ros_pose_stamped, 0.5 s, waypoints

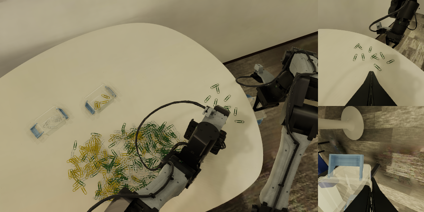R 340 -413 -69, -4 47 -88, -2 -88 -47, 2. L 304 -223 80, 55 -66 -51, -77 -64 0, 0. Camera 16 50 1100, 35 -13 -93, -35 -94 0
right_pose: {position: {x: 0.3402, y: -0.4131, z: -0.0692}, orientation: {x: -0.970, y: 0.005, z: 0.025, w: 0.241}}
right_gripper: {position: 0.0016}
left_pose: {position: {x: 0.3037, y: -0.2226, z: 0.0800}, orientation: {x: 0.789, y: -0.368, z: 0.446, w: 0.209}}
left_gripper: {position: 0.0000}

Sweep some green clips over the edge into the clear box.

right_pose: {position: {x: 0.3395, y: -0.4032, z: -0.0698}, orientation: {x: -0.965, y: 0.014, z: 0.025, w: 0.260}}
right_gripper: {position: 0.0000}
left_pose: {position: {x: 0.3782, y: -0.2519, z: 0.0642}, orientation: {x: 0.760, y: -0.409, z: 0.441, w: 0.247}}
